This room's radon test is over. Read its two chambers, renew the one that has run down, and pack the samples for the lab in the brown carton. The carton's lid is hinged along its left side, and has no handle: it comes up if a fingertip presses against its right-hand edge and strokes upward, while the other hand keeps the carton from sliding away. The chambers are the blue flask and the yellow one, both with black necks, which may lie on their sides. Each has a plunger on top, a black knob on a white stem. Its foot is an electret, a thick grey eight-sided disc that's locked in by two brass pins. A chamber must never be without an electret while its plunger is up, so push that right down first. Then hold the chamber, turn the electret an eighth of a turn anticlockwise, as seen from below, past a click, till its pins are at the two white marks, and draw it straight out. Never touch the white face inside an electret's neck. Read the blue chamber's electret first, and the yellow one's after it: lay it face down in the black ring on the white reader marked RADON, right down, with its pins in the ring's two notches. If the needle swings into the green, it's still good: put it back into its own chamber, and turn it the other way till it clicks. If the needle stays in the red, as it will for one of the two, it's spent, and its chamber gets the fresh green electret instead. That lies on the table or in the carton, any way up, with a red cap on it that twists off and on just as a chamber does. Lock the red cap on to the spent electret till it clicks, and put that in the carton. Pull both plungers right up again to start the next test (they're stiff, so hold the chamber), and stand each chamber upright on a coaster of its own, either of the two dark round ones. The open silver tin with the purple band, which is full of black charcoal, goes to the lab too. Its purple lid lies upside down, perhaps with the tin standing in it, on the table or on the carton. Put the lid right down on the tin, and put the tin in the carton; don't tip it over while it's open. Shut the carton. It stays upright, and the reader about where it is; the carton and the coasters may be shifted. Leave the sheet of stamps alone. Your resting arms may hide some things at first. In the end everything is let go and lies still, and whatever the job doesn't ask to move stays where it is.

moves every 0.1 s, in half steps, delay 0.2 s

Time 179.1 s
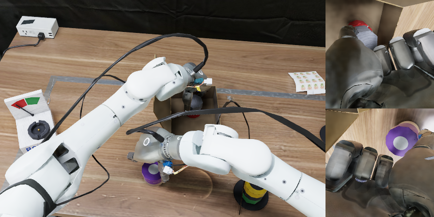C552 R495695353516597520578500438082e595640284 L525698410480597515558499582048e449629315

L498504498
L498504498
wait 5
R502512498
R506524497
R507530493
R509524493
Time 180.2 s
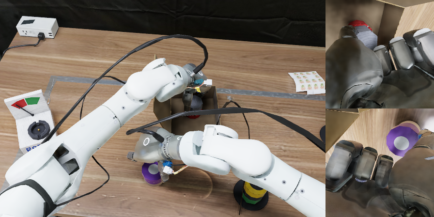C552 R495696353515597521579501438082e595640284 L525698410480597515558499582048e449629314

R508520497
R506518499
R506520499
R506520499
R506520499
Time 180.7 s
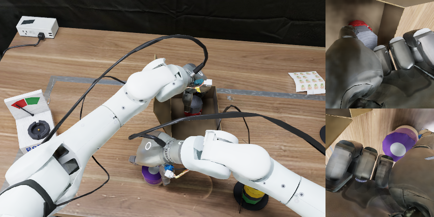C552 R496701353516597521578501438082e596641283 L525698410480597515558499582048e449629314

R504514498
R502508496
R502504496
R502504498
hold
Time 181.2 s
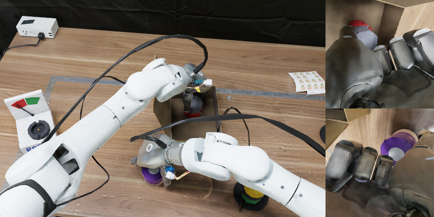C552 R497703353516597520578500438082e596641282 L525698410480597515558499582048e449629314

hold
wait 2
R500500500500500502460
R500500500500500502460
R502500500500500500460
R500500500500500500460
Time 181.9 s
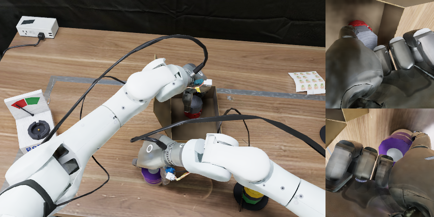C552 R497703353515597520579501438055e596641282 L525698410480597515558499582048e449629314

R500500500500500500460
R500500500500500500460
hold
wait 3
L500500500500500500521
L500500500500500500521
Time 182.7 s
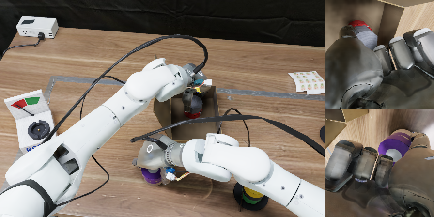C552 R497703353515597520579501438055e596641282 L525698410480597515558499582048e449629314

L500500500500500500518
L504496502
L506496501
L506496501
L504496502
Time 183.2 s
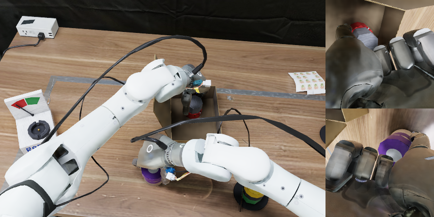C552 R497703353515597520579501438055e596641282 L524699410480597515557500582064e449629314

L502496502
hold
R502466500 L502472500
R502434502 L500444500
R532416521507498505490 L499414506
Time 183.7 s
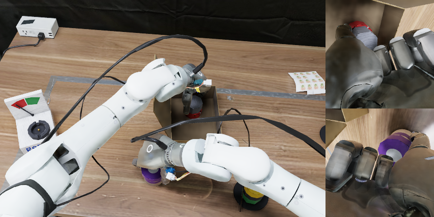C552 R497702352516597519578499438055e598640282 L525698409479597514558500582064e448629315

R568416535511496509490 L495398509
R599434548509500505490 L481394510
R602440552 L465394512502502498500
R590450575504504500490 L451398515
R580458594504508500490 L447398515
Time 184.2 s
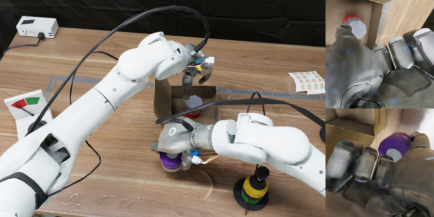C552 R514686358512597522580504440055e607633283 L522675409480597514558500581064e444624317

R557468607502510500490 L449406513
R544478612502512500490 L451412511
R523488604502510502490 L457422508
R517498591502510502490 L460428506
R510520561502508500490 L466440503502498500500
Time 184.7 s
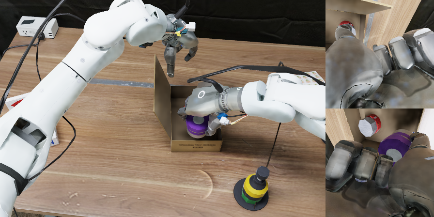C552 R528681382514597522575504434055e608626290 L510654411480597514558500581064e436617319

R504536538 L470446505
R497526514 L482468504e482478504
R496506504 L492486503e488486501
R494492505 L496500500
R494492505
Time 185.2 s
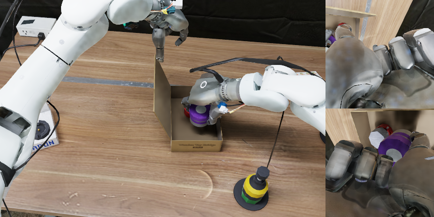C552 R530687390515596521572504431055e603625295 L505644412481597515558499582064e432612320

R496494502
hold
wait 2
R497510494
R495520490
R497538490
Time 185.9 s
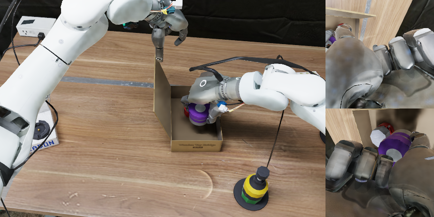C552 R529686391515596523572505431055e603625295 L505644412480597515558499582064e432612320

R501548494
R502534496
R504530496
R502530498
R502530496
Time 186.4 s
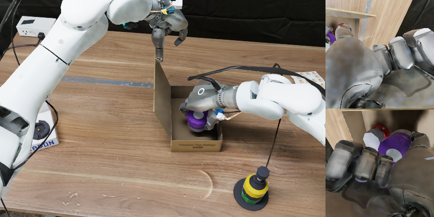C552 R529694390514596523573505431055e602627294 L505644412480597515558499582064e432612320

R502528496
R500522498
R502522498
R502518498
R502518498
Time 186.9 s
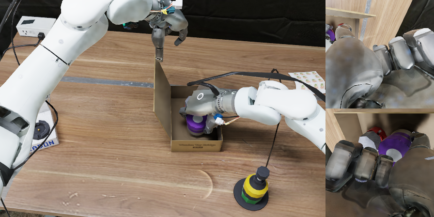C552 R529699390515596523573505431055e601628294 L505644412480597515558499582064e432612320

R502520498
R502516498
R502514498
R502508498
R502506498
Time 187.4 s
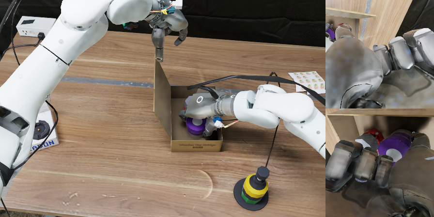C552 R529702390515596522573505431055e600628294 L505644412480597515558499582064e432612320

R502504498
R502504498
R502504498
R502504498
R502504500
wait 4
R500500500500500500531 L500500500500498500475
R500500500500500500531 L500500500500498500475
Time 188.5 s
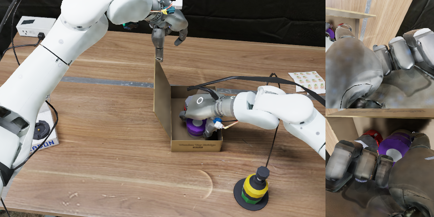C552 R529702390515596522572505431055e600629294 L505644412480597515558499582064e432612320

R500500500500500500523 L500500500500500502492
hold
hold
hold
hold
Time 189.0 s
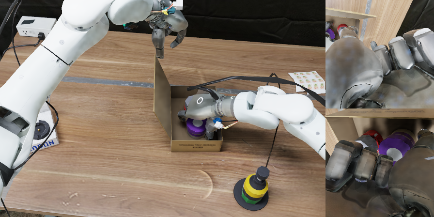C552 R529702390515596522572505431080e600628293 L505644412480597515557499582040e429614318

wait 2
R500470500 L481508494496494480500
R500440500 L464516486490488463500
R502412502497504506500 L433530479485478449500
R504404502493508513500 L429538471482474442500
R519420494485516526500 L422548466482472440500
R531438487476522539500 L426552461482470440500
R548456479470526541500 L435560456482470440500
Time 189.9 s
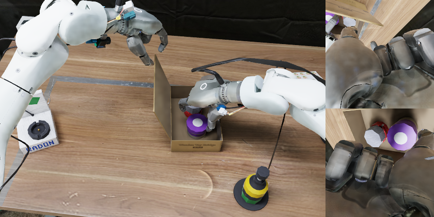C552 R528684388504599514568507427080e605626292 L494647406525597505540485591040e418624303

R554464474468526541500 L445568451480470440500
R554466474470524541500 L462578446478468442500e486562383
R554470474472524539500 L478582444478468442500e502562385
R550474475473522535500 L494576444481472448500
R546478475475518531500 L501568450483474451500
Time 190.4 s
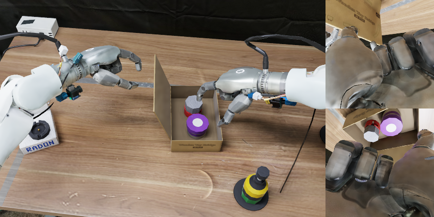C552 R538672381466593490547508412080e612627284 L484659396572570505506487599040e413640278

R536482480479514528500 L508546461486476457500
R534486482482514524500 L511536471486478463500
R529490485486510518500 L522520484492488479500
R523492486488508515500 L533510491497494490500
R513494493493504509500 L524498498
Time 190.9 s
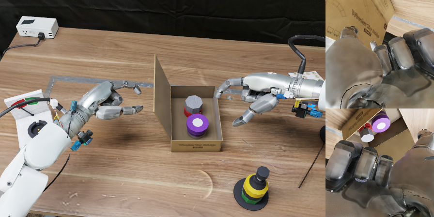C552 R546666377442579480535502406080e617628277 L487670388589544514485500599040e420650261

R510504497 L512500495
R504500500 L498502498
hold
hold
hold
